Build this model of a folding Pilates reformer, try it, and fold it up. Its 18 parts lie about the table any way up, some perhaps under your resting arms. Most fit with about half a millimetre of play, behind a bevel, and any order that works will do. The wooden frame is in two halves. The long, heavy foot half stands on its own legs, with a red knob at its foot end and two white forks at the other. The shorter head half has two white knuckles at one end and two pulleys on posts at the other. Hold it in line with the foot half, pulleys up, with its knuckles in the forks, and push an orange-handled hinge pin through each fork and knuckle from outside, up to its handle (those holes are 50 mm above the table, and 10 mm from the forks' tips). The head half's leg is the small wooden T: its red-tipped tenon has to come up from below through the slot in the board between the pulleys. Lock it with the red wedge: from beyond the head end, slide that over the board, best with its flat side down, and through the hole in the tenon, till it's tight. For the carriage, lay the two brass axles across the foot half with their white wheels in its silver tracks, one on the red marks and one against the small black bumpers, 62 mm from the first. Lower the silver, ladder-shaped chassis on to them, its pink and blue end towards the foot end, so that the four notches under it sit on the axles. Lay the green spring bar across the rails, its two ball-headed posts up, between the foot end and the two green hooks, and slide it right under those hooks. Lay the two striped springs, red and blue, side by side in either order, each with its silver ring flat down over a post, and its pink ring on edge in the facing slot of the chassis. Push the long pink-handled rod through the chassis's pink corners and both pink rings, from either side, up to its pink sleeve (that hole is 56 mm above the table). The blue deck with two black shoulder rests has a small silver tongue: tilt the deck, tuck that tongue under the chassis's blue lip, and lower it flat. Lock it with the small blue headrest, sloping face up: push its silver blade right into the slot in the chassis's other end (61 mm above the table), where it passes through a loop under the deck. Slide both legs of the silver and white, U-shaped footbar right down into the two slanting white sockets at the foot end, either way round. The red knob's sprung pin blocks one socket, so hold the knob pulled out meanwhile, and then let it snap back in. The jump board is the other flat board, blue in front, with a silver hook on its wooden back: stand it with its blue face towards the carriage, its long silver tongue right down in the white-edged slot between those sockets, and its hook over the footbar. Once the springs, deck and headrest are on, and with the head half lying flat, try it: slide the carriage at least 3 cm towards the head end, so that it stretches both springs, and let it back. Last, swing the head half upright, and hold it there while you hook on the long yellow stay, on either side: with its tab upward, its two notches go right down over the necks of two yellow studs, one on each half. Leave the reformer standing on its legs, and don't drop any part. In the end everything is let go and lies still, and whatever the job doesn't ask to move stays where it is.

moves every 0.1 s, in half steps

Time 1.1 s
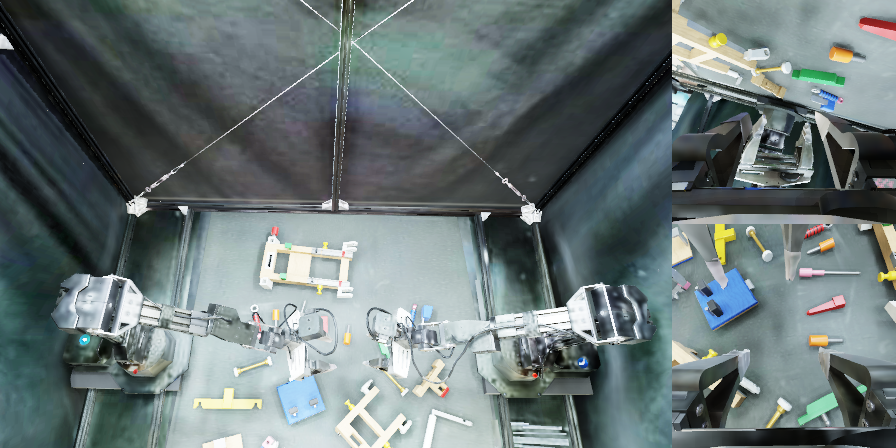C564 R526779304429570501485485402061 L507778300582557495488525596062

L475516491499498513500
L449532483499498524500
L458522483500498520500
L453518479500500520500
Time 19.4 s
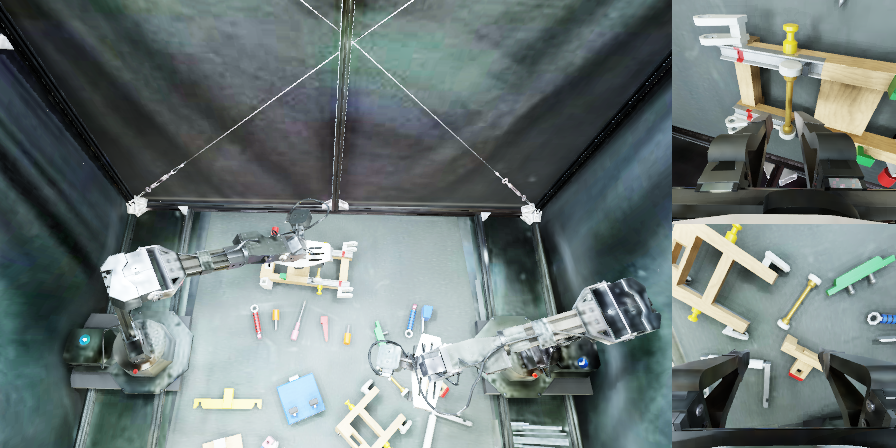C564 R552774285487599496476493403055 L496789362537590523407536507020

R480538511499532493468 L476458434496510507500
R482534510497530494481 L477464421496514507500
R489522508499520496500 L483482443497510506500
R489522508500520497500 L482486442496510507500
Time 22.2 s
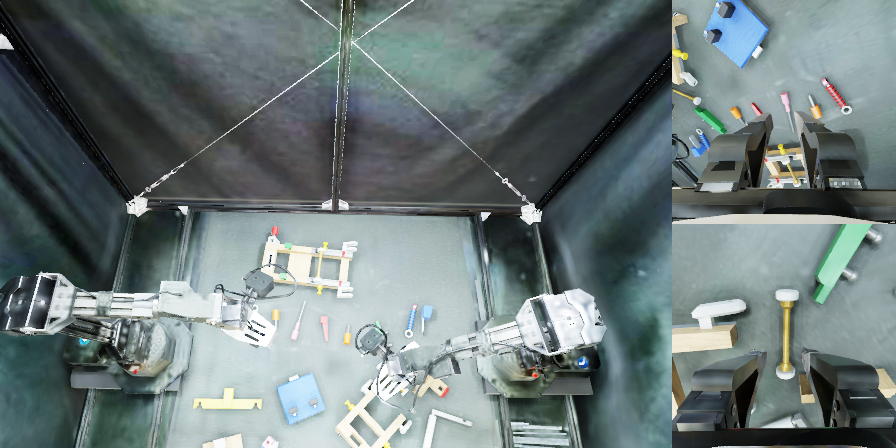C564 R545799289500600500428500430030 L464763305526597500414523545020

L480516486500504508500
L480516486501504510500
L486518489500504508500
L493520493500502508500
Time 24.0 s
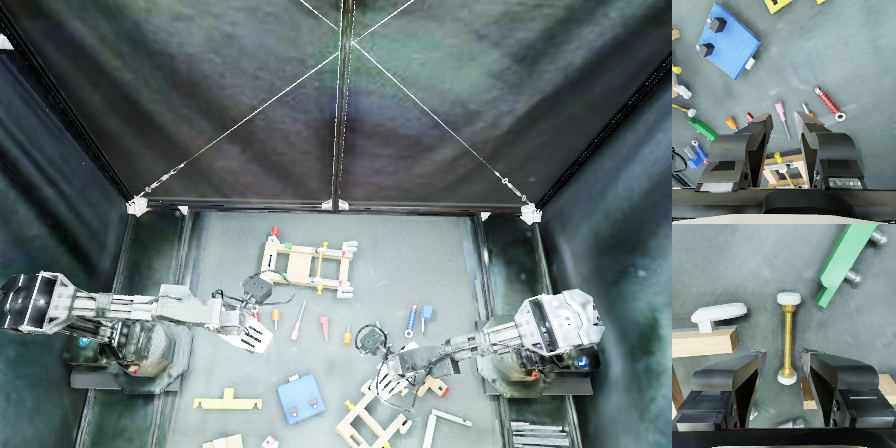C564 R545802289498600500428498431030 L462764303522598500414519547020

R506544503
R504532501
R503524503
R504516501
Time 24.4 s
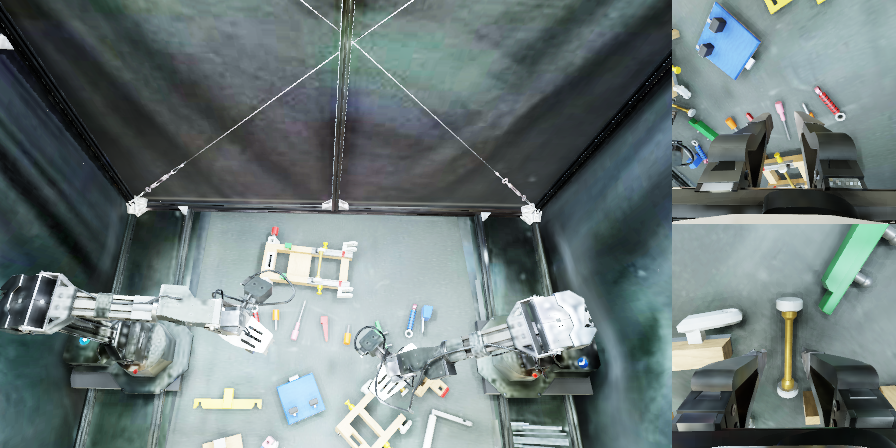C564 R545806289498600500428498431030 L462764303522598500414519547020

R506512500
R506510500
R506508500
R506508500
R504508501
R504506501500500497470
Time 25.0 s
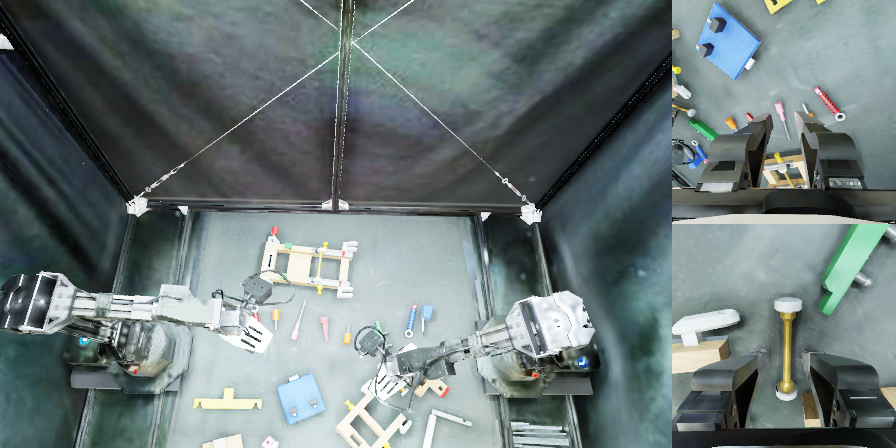C564 R545807289499600500428499431017 L462764303522598500414519547020

R503506500500500497470
R501502499500500500484
R500502500500500500495
R500502500500500500495
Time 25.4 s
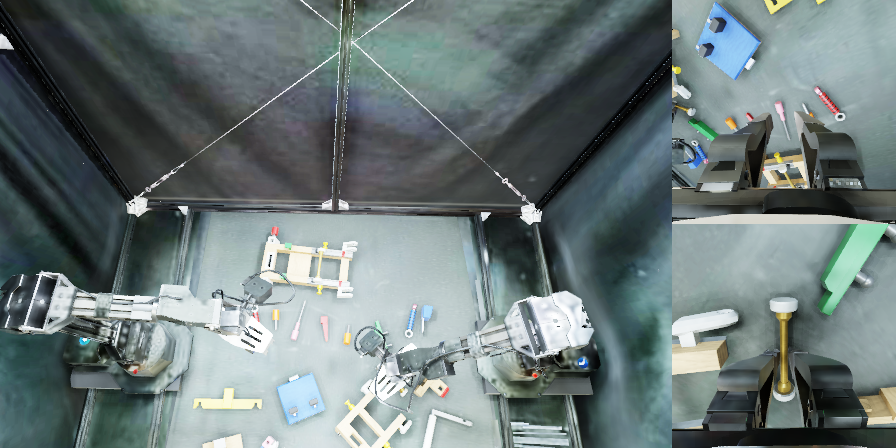C564 R545807289499600500428499431006 L462764303522598500414519547020

R501502501500500500495
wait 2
R500492500
R500484500
R500470500
R497454500
R493444499
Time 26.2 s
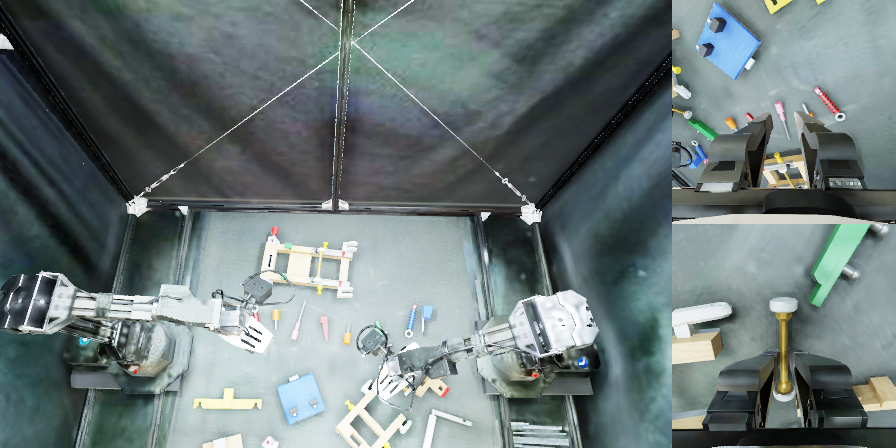C564 R547804290502600501428502431006 L462764303522598500414519547020

R487440499
R486454497
R486470497
R486480497
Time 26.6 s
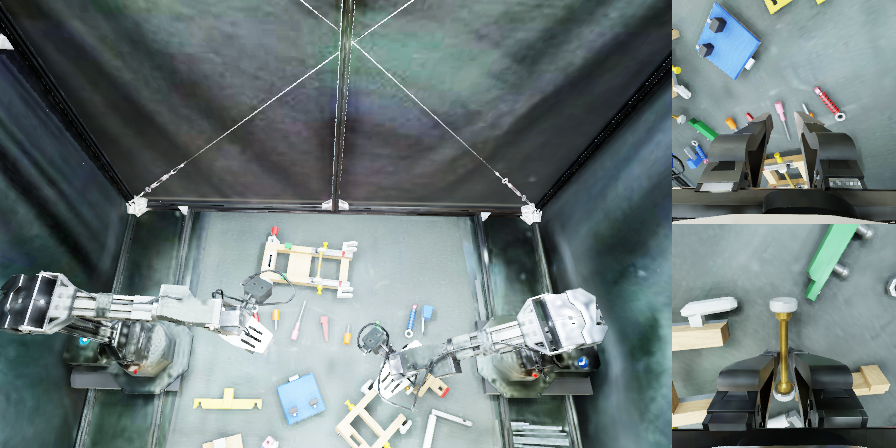C564 R547799290502600501428502431006 L462764303522598500414519547020

R486482497
R484482499
R490488499
R493492499
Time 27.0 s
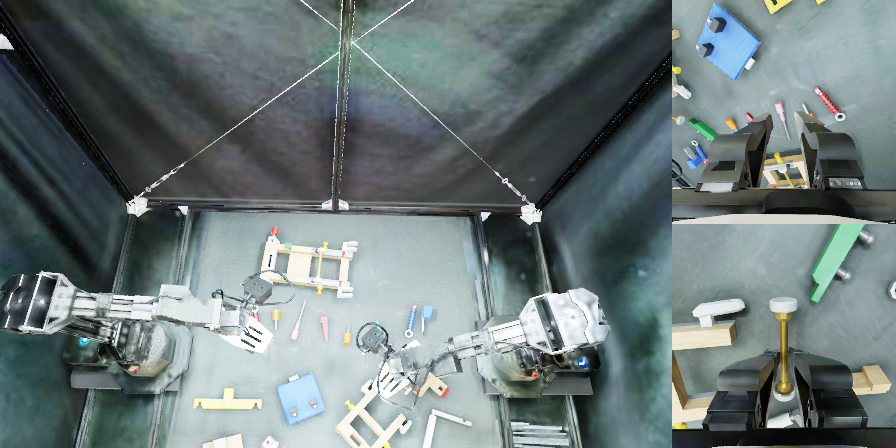C564 R546798289499600500428500431006 L462764303522598500414519547020

R497498500
hold
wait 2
R476494518500510500495
R452488534500518500495
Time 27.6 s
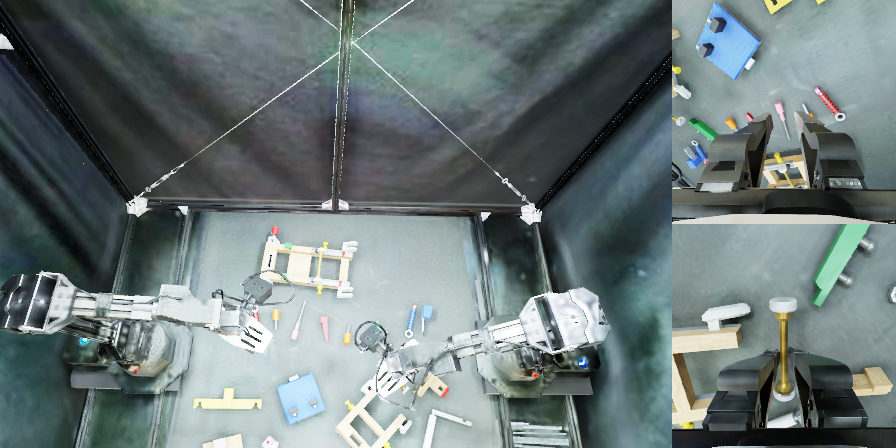C564 R543796291498600500426499432006 L462764303522598500414519547020

R458494534500520497495
R459496541500522497495
R455496548500524497495
R448494558500528497495
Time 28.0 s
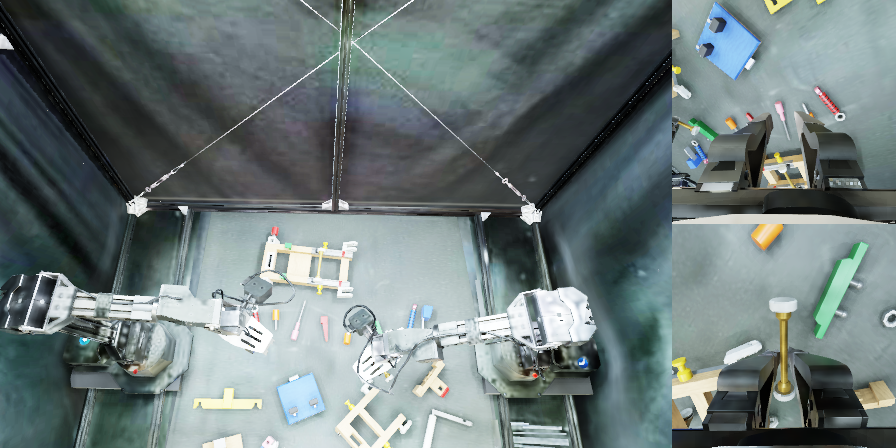C564 R534793298498600500418498442006 L462764303522598500414519547020

R466498540500520497495
R469498542499520496495
R462496549500522497495
R456494566500528497495
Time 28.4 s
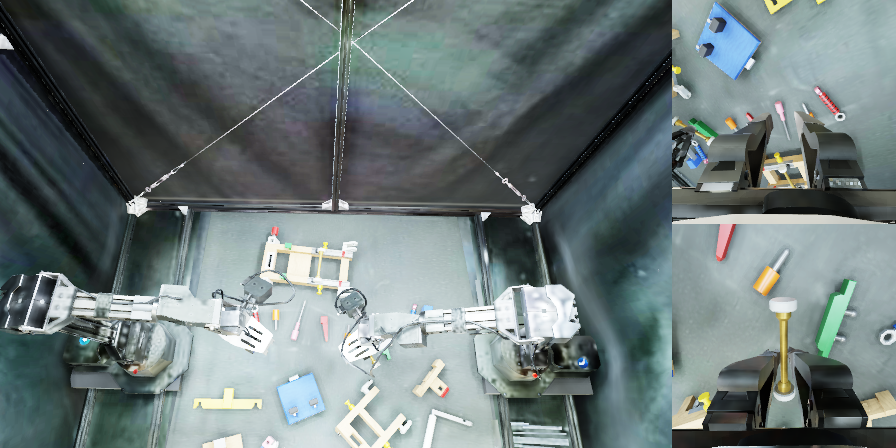C564 R527792307498600500412499453006 L462764303522598500414519547020

R472500545500520497495
R475500548500518497495
R470498555500520497495
R462492572499526499495
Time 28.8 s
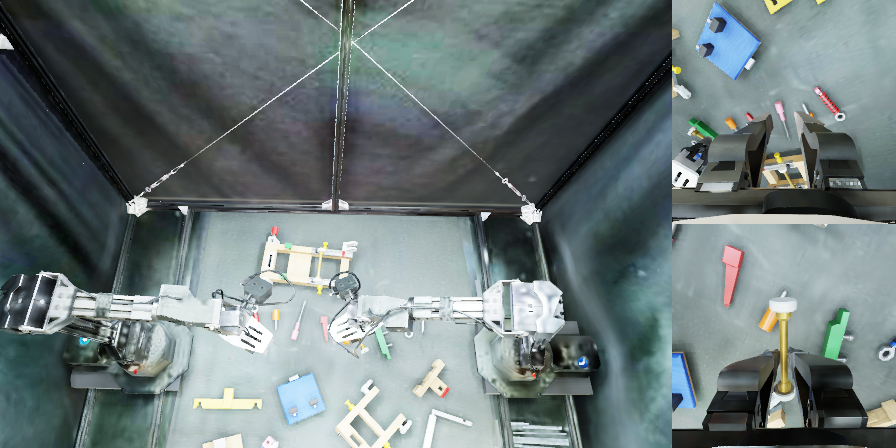C564 R521790316499600500407499463006 L462764303522598500414519547020

R476498552499520499495
R480498554499520499495
R479498558500522497495
R476496572500526497495
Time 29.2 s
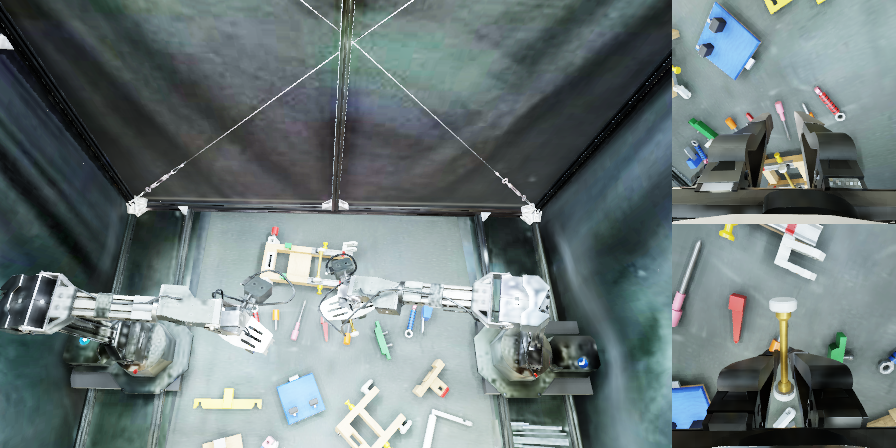C564 R517789326499600500403499474006 L462764303522598500414519547020

R479496583500528497495
R483496585499528499495
R483496585499528499495
R487496586499526499495
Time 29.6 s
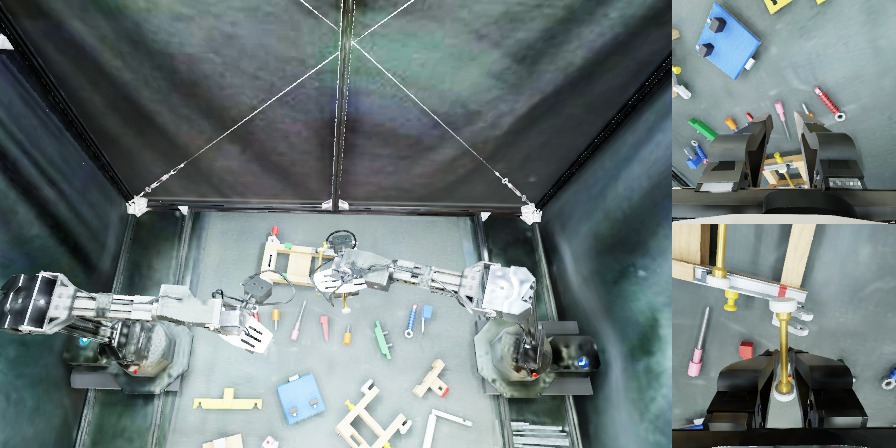C564 R513787341499600500401499490006 L462764303522598500414519547020

R491496585500526500495
R494496579500524500495
R497498554500518500495
R500508542499514499495
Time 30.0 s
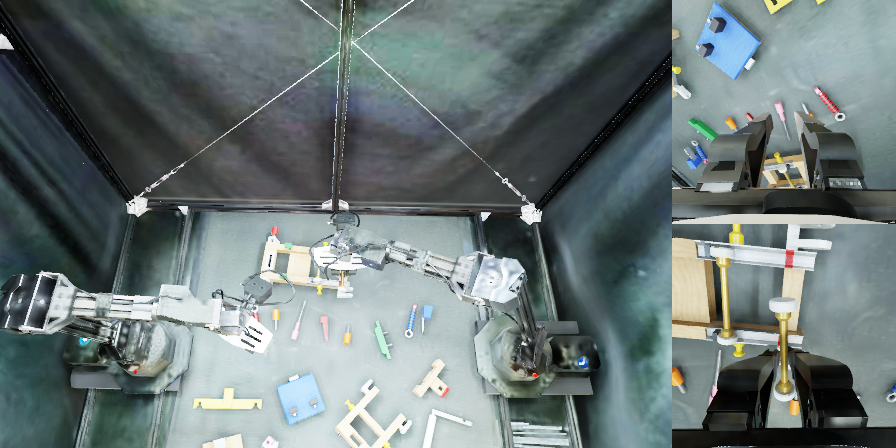C564 R512787354499600500400499502006 L462764303522598500414519547020

R500514537499514499495
R500516537500514500495
R503514534500512500495
R500510525500508500495
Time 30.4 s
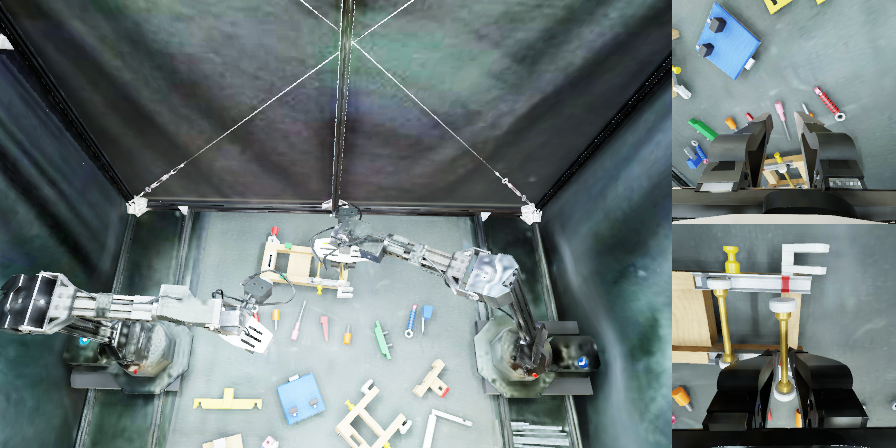C564 R512789359499600500400499508006 L462764303522598500414519547020

R499514513
R499516507
R499518504
R500520503
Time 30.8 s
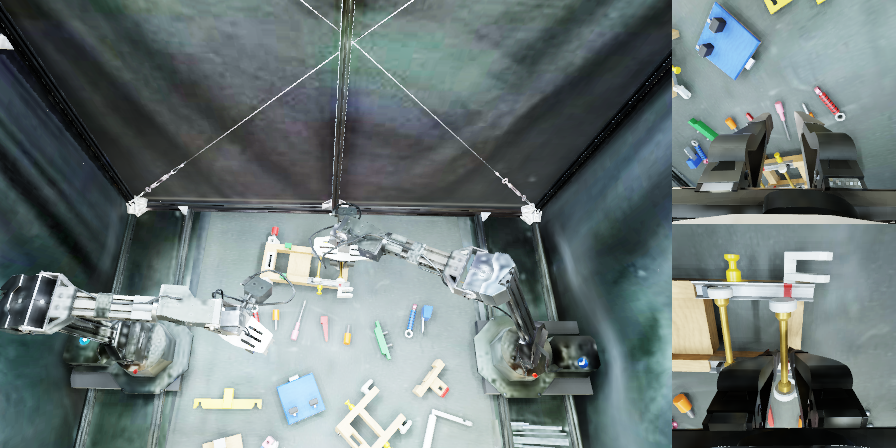C564 R512791360499600500400499508006 L462764303522598500414519547020

R503522500
R506522500
R507518499
R507512499
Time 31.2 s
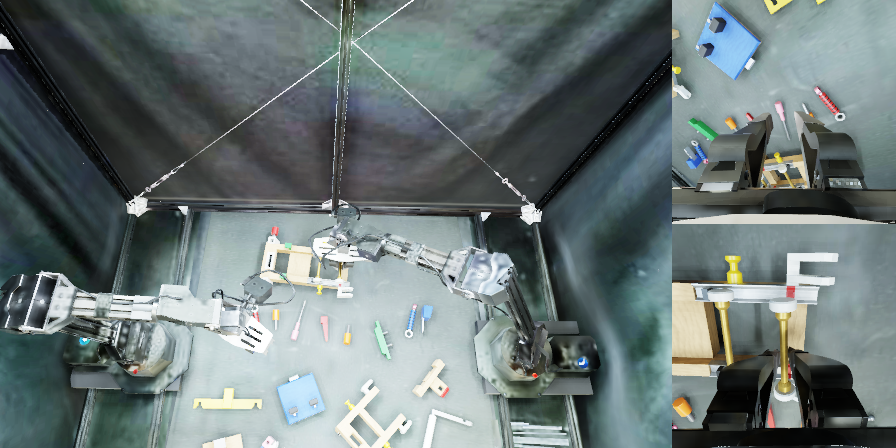C564 R511792360498600500400498508006 L462764303522598500414519547020

R507510499
R507510499
R507510499
R506508500
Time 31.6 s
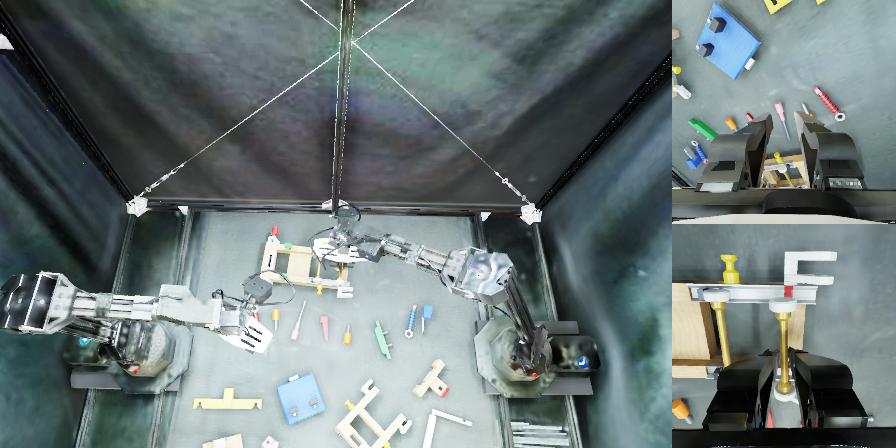C564 R512793360499600500400499508006 L462764303522598500414519547020

R506506500
hold
hold
hold
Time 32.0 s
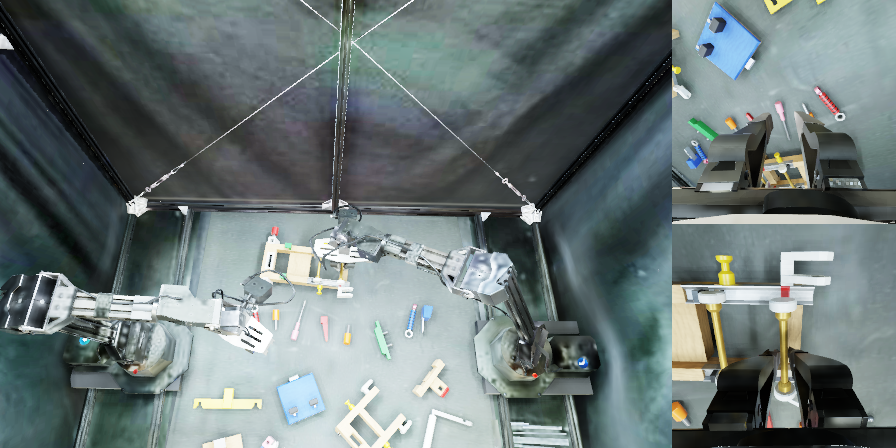C564 R512794360499600499400499509006 L462764303522598500414519547020

hold
R499500501500502500495
R501500504501504499495
R503500506
hold
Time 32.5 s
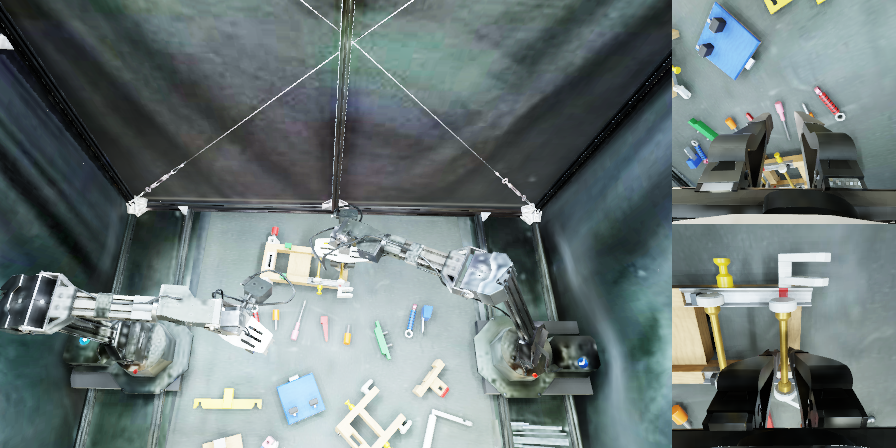C564 R513794360500600500401500511006 L462764303522598500414519547020

R501502501
R499504501
R500508500
R499508501
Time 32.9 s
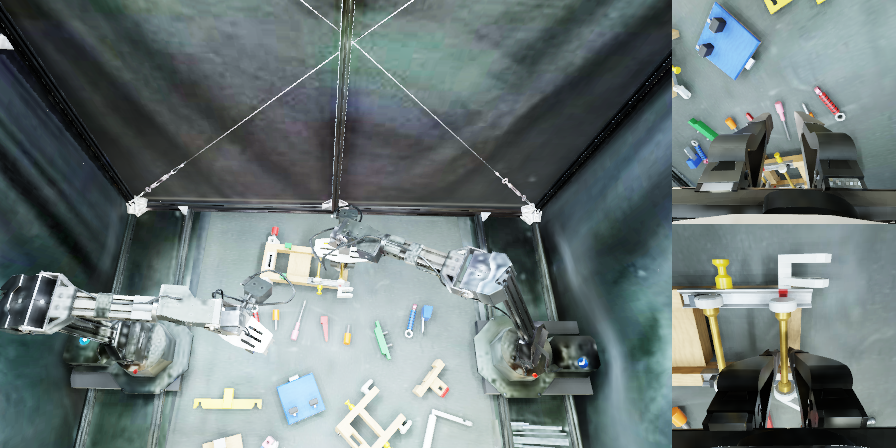C564 R513795361500600500401500511006 L462764303522598500414519547020

R500508500
R501510499
R501506499
R501506499
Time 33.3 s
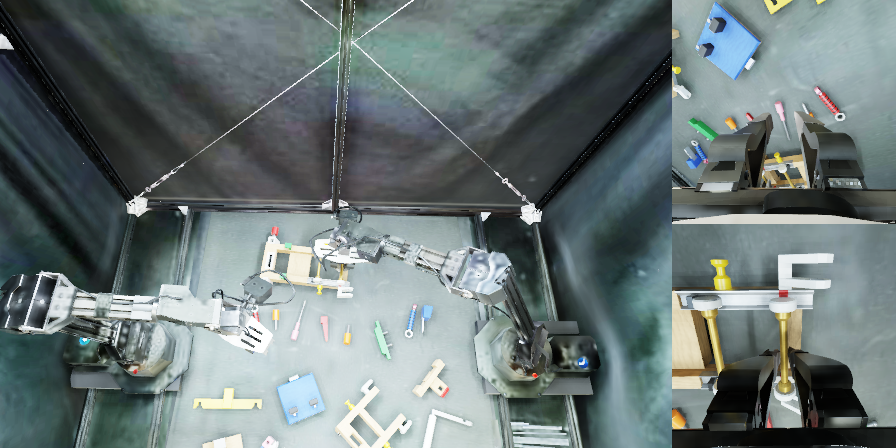C564 R513796361500600500401500511006 L462764303522598500414519547020

R500506500
R500508500
R500508500
R500504500
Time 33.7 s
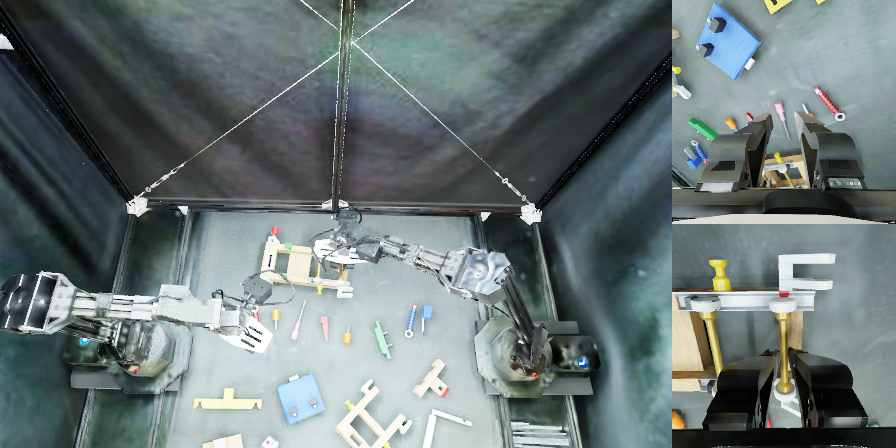C564 R512797361500600500401500511006 L462764303522598500414519547020

R501506499
R501506499
R501506499
R501508499
R500500500
R500500500
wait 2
R499500501500500500516
R499498501501500501516
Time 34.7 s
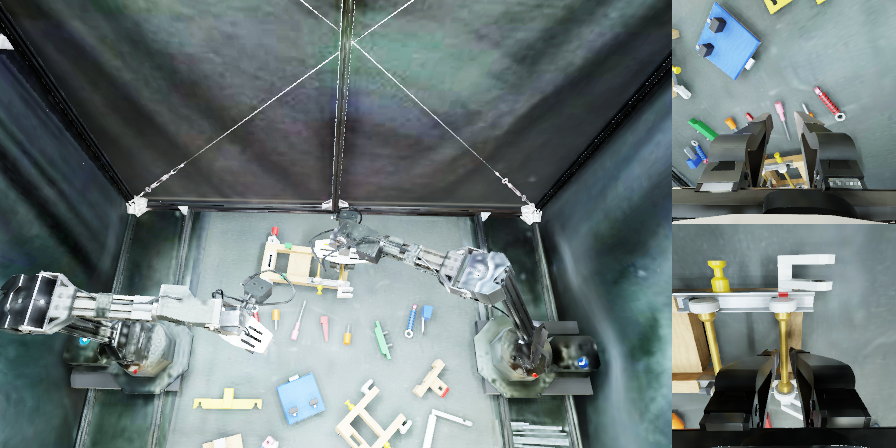C564 R513797361500600500401500511014 L462764303522598500414519547020

R499498501501500501512
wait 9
R497496500
R497496500
R499496501
hold
hold
R497486500 L494498489511500511500
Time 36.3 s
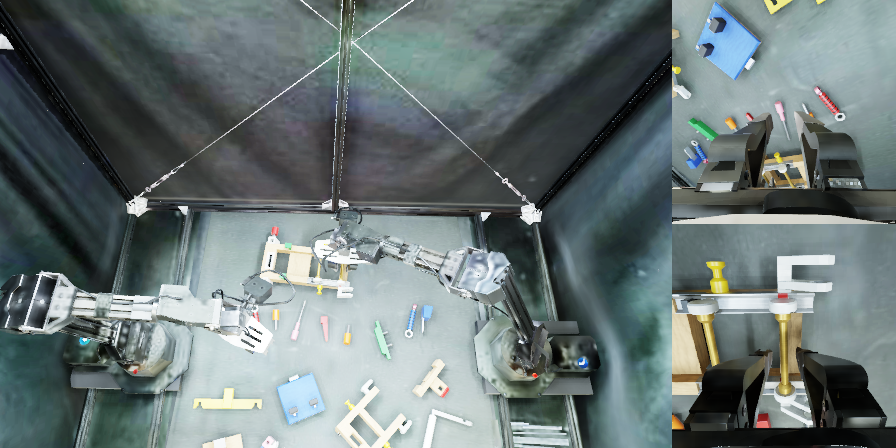C564 R513797361500600500401500511020 L461765303521598501413518546020

R499478499 L487498476521500524500
R499456499 L492498466531502528500
R497438497 L499494467538500524500
R504426484501496504500 L514500469538500516506
